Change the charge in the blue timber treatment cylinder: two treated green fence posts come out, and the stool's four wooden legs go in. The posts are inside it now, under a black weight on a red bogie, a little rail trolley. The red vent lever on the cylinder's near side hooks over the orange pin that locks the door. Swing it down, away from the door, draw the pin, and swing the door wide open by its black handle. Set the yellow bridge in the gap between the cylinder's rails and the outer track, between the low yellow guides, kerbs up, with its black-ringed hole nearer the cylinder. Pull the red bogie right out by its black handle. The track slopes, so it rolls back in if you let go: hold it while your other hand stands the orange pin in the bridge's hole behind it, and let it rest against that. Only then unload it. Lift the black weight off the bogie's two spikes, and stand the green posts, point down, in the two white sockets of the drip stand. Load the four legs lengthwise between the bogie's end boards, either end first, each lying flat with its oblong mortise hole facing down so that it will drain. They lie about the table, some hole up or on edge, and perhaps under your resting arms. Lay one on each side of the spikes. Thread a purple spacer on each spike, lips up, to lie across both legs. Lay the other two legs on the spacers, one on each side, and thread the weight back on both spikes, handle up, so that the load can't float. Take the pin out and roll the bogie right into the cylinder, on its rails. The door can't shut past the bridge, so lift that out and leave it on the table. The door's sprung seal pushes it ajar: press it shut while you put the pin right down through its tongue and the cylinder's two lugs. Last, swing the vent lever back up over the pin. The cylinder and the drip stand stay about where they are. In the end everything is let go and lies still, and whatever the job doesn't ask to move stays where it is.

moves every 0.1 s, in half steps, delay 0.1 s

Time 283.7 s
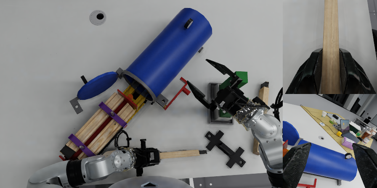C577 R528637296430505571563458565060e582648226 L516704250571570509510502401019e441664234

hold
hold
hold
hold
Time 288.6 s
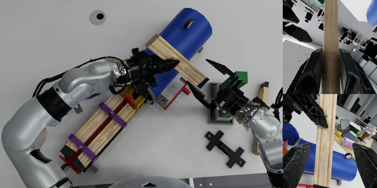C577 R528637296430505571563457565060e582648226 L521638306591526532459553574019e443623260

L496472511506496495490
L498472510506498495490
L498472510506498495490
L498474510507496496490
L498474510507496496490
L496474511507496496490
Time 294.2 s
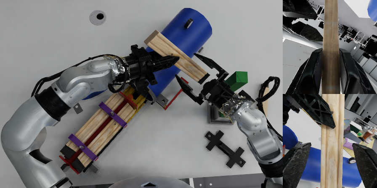C577 R522639301431505572565460565060e580649233 L520636307591524534458551575019e443622260

R488504513 L501494502
R488504513 L500494500
R491504511 L500496500
R495502507
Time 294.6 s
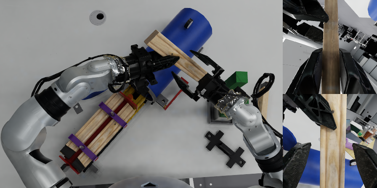C577 R520640303431506572565460565060e579649236 L520635307591524534458551575019e443622260

hold
R498500501501500502460
R498498501501500502460
R498498501501500502475
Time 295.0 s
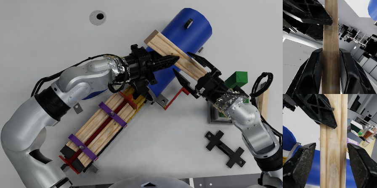C577 R520640304432506573566460564035e579649236 L520635307591524534458551575019e443622260

R496498498500498500486
R497498500500498500486
R496498498500498500486
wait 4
L500498500499500498516
L500498500500500500516
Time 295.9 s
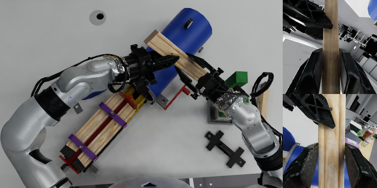C577 R520640304432506573565460565035e579649236 L520635307591523535459551575022e443622260

L500502500498502501511
L499510498
L499512498
L500514497
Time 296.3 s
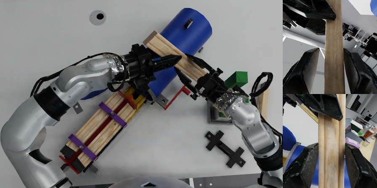C577 R520640303431506572565460565035e579649236 L520633307591522535459551576033e443621259

L500514497
L472506487
L446498475
L441496469
L449502470490500495505
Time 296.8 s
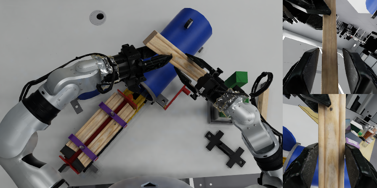C577 R520640303431506573565460565035e579649236 L512631306591522536458550576033e438621256

L449504478485496486505
R516480497495486504490 L454506490480490475509
R527460492490470506490 L463504501478488469507
R533458487487462506490 L468504507477486465509
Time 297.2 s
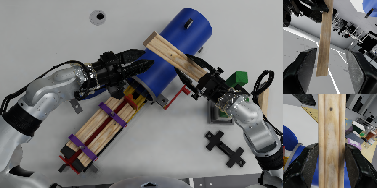C577 R521638303425507566560462571035e579648237 L503630304590513541461562568044e433621249

R526470478486458505490 L468504509475484466506
R512490468487456501490 L467508511474482467500
R504498465487456498490 L468512512471482467500
R488512460488456495490 L468514512471482467500
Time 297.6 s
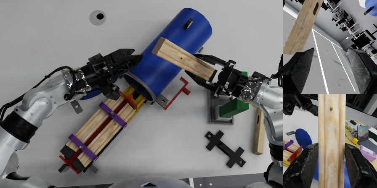C577 R524633297410510543538468587035e580644240 L497630307586501550468578553049e430624246

R482518455488456492490 L468514512471482467500
R470524451489456488490 L468514512469482468500
R464528450490458485490 L468516512468484470500
R457534448493460483490 L469518514466484471500
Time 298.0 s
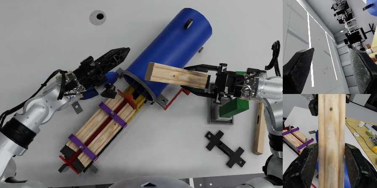C577 R519636288403518517511471595035e579642244 L491631310579493561480591536049e428626243

R452536446493460480490 L468520515465484472500
R445538444496460477490 L469520514463484474500
R444540448494462476490 L468520512463484474500
R461532465494474481490 L480518507473490481500
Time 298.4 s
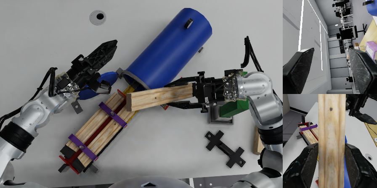C577 R510641279405529492484472595035e576641249 L485632313571493571493598516049e427627241

R461534468496478480490 L480518507474492483500
R454536463497476476490 L478520509470492481500
R458530468498478480490 L480520507475494484500
R458534470499480477490 L478518509474492483500
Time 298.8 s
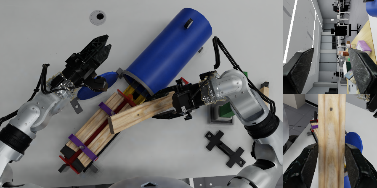C577 R502646273411540478466475591035e571640255 L481633315565496576504600502049e427627240

R451538469500478473490e465480539 L475520508470492481500
R459530472500482476490e470478532 L480518507474492483500
R459536475499482474490 L477518510473492481500
R451540471500480470490 L472520511469492480500
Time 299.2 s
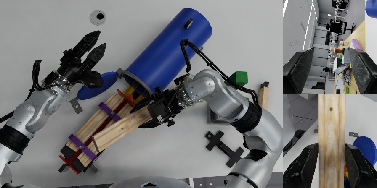C577 R495650267421552468452479585035e565637262 L478634317561500579515598489049e427626240

R459532480503486476490 L477520510473494484500
R461536486505488472490 L477518510471496483500
R454540484506486468490 L472520511467494478500
R465530488504488475490 L481514506477496483500e499512498
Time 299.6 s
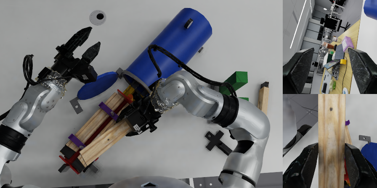C577 R485655262435565460437484576035e555635268 L473636320557507582527593473049e427626239

R470536497505494472490 L483512507476496481500e500512500
R461538495508490466490 L475512511470494478500
R457546493512486463490e413462513 L480508510477496483500
R471550504512494465490e429470504 L490508504489500491500
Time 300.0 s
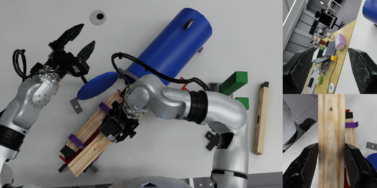C577 R478661259452577459428492569035e542631271 L469637322555513583538584461049e427627240

R481546506507498472490 L500508500
R487538506504500483490 L505506496
R495532510503502492490 L505508496
R501526510 L503508495
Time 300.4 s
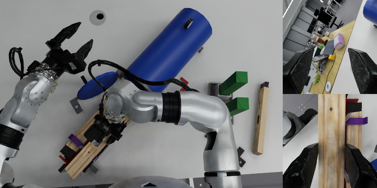C577 R476668259463584460425498567035e533629271 L468637322555513583539583461049e427627240

R500522506 L502508496
R500518506 L502508496
R498518504 L502508496
R498518504e497498500 L503508495
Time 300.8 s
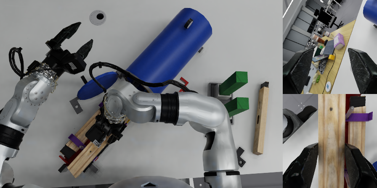C577 R476672259463584461425498567035e533630271 L468637322555513583539583461049e427628240

R498516504e497496500 L502508496
R500510503 L502508496
R500502503 L500506497
L500508497
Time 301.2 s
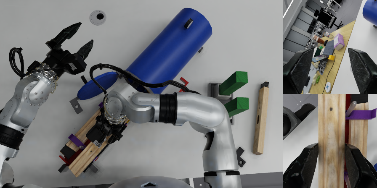C577 R476674260463584461425498566035e533630271 L469637322555513582539583461049e427628240

L500508497
R501498504 L500508497
R501498504 L500506497
R500498503 L500506497
L500508497
L500508497
R500498503 L500506497
R501498504 L502506499
R500498503 L500506497
L500508497
L500506497
L500506497
L500506497
L500506497
L502506499
L500506497
L500508497
L500506497
L502506499
L502506499
L500506497
L500506497
R495504504 L500506497
R490506506502500499490 L502506499
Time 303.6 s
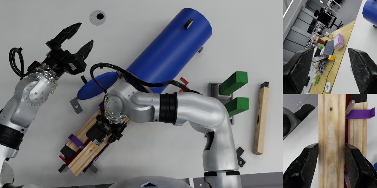C577 R475674260462584462426498568035e533630271 L469637322555513582539583461049e427628240

R488506505 L502508499
R494512502 L500508497
R500518503 L500506497
R501520502 L502506499
